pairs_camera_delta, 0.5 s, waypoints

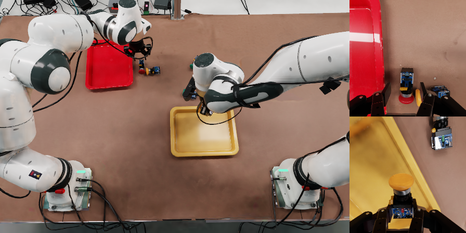R 167 -30 1008, 19 45 87, 43 -84 34, 38. L -191 -321 1145, 0 35 94, 100 -9 3, 56. Camera 1032, -1 -35 -94

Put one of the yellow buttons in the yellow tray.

R: position x=+86 y=+111 z=-29 rotation rx=+0.8 ry=-6.8 rz=-25.8 grip=-38 | L: position x=+0 y=+0 z=+0 rotation rx=-0.1 ry=+0.0 rz=+0.0 grip=+1
